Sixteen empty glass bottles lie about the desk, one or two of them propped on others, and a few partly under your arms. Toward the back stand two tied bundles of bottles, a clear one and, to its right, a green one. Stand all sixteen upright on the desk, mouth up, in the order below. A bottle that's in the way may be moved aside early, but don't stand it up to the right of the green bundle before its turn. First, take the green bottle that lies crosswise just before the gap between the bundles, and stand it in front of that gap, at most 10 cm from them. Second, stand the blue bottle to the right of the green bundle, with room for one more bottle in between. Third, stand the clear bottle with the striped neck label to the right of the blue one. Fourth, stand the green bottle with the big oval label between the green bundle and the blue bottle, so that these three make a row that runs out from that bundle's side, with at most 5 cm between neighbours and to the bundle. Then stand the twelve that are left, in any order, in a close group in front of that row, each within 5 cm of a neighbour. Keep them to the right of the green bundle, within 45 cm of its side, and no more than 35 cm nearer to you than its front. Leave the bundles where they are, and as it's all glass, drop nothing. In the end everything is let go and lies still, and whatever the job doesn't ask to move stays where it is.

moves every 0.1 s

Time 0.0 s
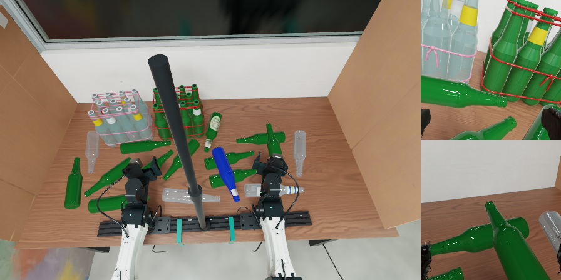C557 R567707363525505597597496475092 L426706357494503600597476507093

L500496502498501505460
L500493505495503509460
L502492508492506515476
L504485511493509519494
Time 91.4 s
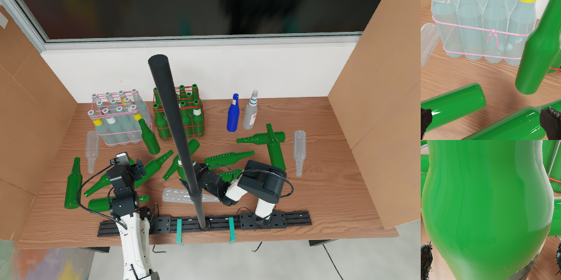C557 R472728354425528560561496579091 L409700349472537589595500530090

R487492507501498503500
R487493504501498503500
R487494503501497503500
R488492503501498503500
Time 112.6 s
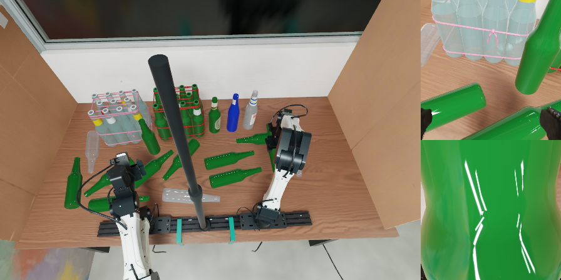C557 R584738384500600500599500515066 L409700349472537589595500530090

R504462512508500497490
R504451513508500497490
R506441515511500496490
R507437514513500496490
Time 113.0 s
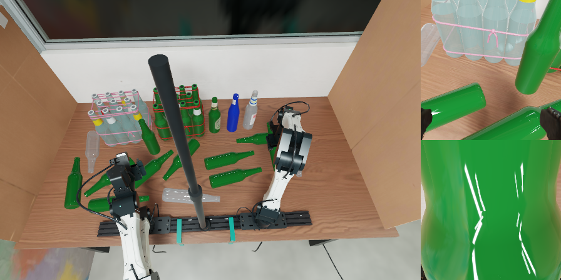C557 R584731383500600499599501515066 L409700349472537589595500530090

R506447510514500497490
R505459506513500499490
R505469503511499500490
R503474498509499501490
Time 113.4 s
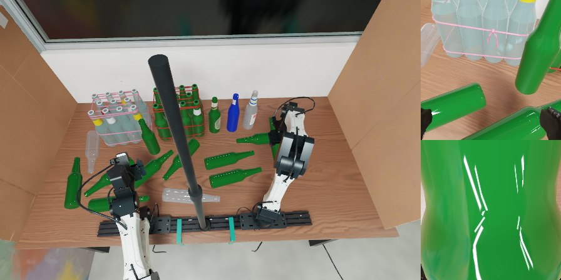C557 R584724384499600506599501515066 L409700349472537589595500530090

R501478495509498501490
R501480496507499500490
R502481500507499499490
R502482502506499499490
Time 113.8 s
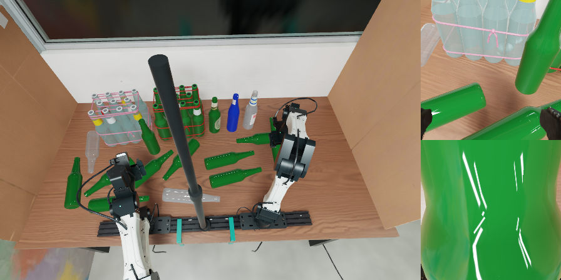C557 R584723382496600507599502516066 L409700349472537589595500530090

R502482502506499499490
R503482502506500498490
R503482502506500498490
R503485502505500498490
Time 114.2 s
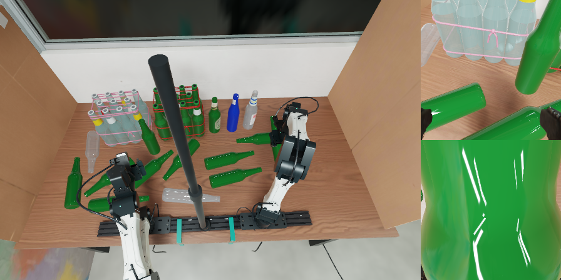C557 R584721382497599510599502516066 L409700349472537589595500530090

R502491502503500499490
R501497502
R501499502
R501499502
R501499502
R501499502
R500499502
R500499502
R501499502
R500499502
R501499502
R501499502
R502495499507499501490
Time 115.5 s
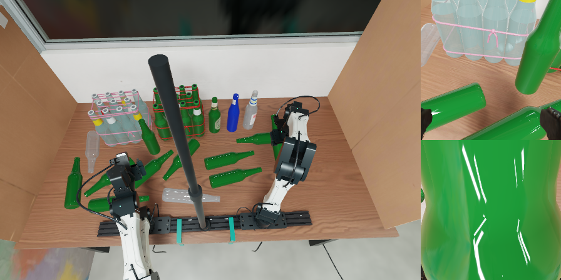C557 R585719383497599513599501516066 L409700349472537589595500530090

R503491496514498502490
R502488489519497504490
R497490480519496506490
R494494480520495508490
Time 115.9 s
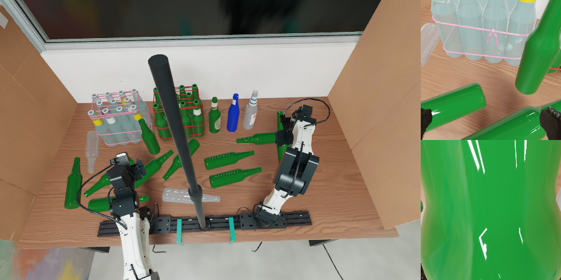C557 R588715383497594533599498515066 L409700349472537589595500530090

R492496482521494508490
R490497483522493509490
R489496484522492509490
R487496484523492509490
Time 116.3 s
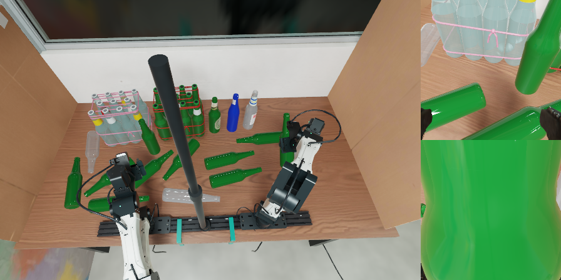C557 R591712378492581558599498517066 L409700349472537589595500530090

R487496485524492508490
R486495486524492509490
R485495486525491509490
R484497486525490509490
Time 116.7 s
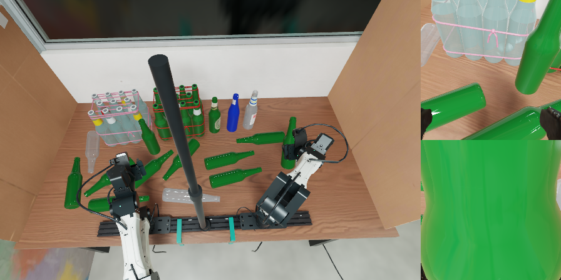C557 R592710375489565575598496518066 L409700349472537589595500530090

R483498485526490509490
R482502485526489509490
R482505484526489510490
R481517486522489510490
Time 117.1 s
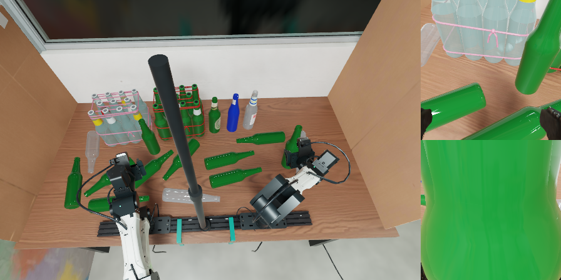C557 R594710371485542589598492520066 L409700349472537589595500530090

R480526488518489510490
R479525491511490511490
R479528493504492512490
R482525495503494509490
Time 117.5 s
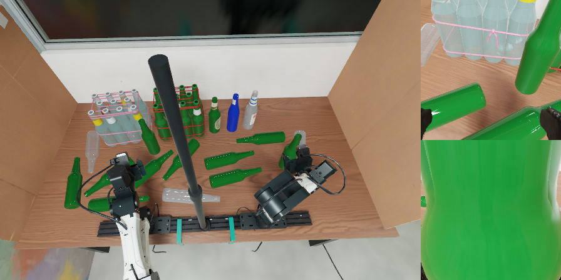C557 R592716370479528594596490525066 L409700349472537589595500530090

R485526496502495508490
R484526495500496509490
R485523495499496509490
R485520495500497508490
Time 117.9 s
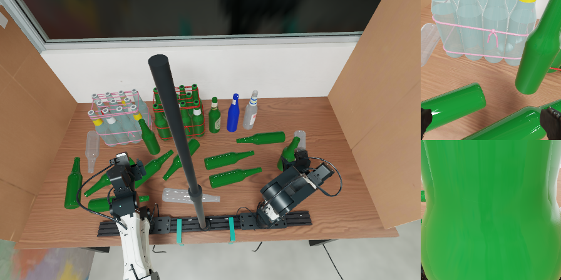C557 R592721370478527594596491525066 L409700349472537589595500530090

R486519495500497507490
R485520495500497508490
R485520495499496509490
R484519495499496509490
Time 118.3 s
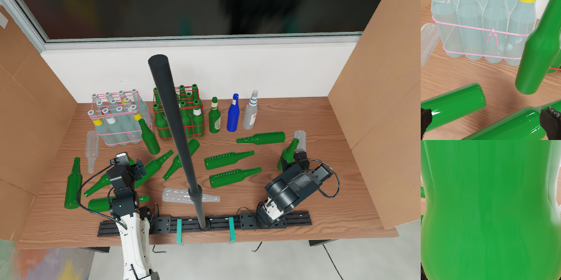C557 R593723370478527594596490525066 L409700349472537589595500530090

R484515495499497509490
R484511495500497507490
R484510495500497508490
R484510495500497508490
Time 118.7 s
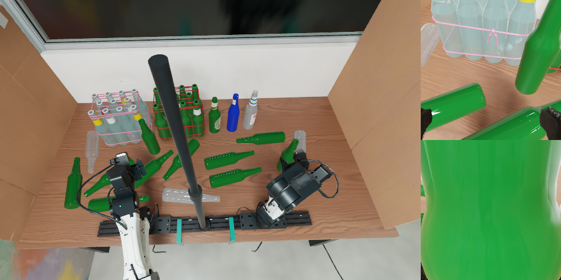C557 R592725370478527594596490525066 L409700349472537589595500530090

R484510495499497508490
R484511494499496508490
R487508496500497507490
R490507497500498505490
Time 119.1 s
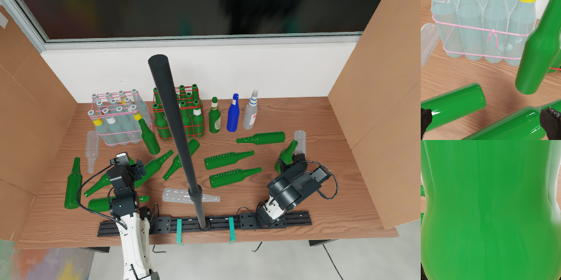C557 R590725370475525594596493528066 L409700349472537589595500530090

R493507497499499504490
R496507497497500504490
R498506498497501503490
R499505499498501502490
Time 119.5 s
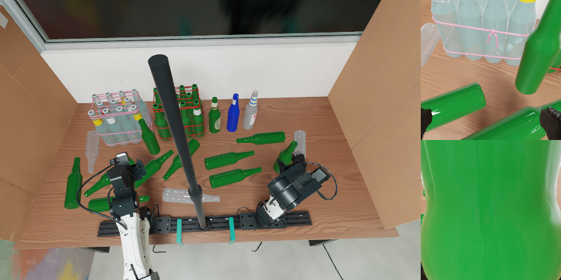C557 R589725369473524593596494529066 L409700349472537589595500530090

R500505499498502501490
R500506499497502502490
R500506499497501502490
R500505499498501501490
R500505499
R500505499
R500505499
R500505499
R500505499498501501490
R500505499498501501526
R500505499498501501526
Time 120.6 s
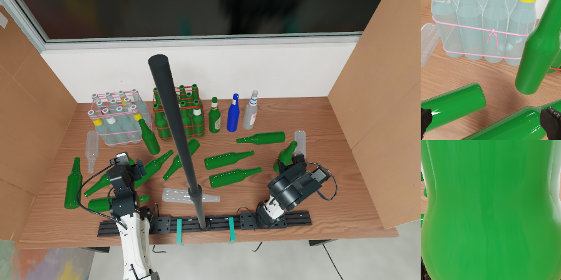C557 R588727369473525593596498529080 L409700349472537589595500530090

R501504499498501501521
R506494503502501495500
R506492504502500495500
R505492503502500495500
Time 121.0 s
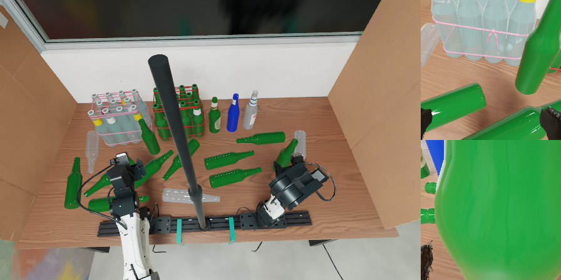C557 R588729368473527593596501527090 L409700349472537589595500530090

R509482501504500493500
R514471500506500489500
R516468495506499489500
R515469489505499490500
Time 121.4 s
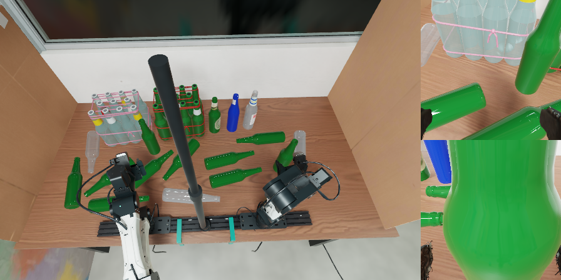C557 R589725366475528593597501526090 L409700349472537589595500530090

R512472486506498490500
R512472487507497488500
R512476487507497488500
R512479487507497488500
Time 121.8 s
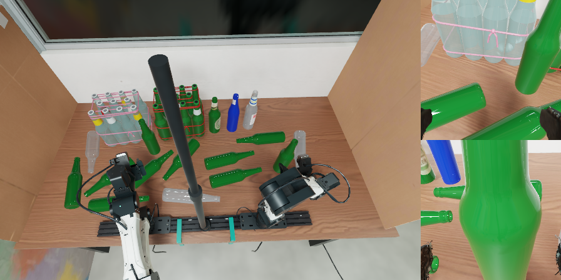C557 R590720360474529592597505525090 L409700349472537589595500530090

R512480487507497489500
R513481488507497489500
R514477490506496486500
R514473491505495484500
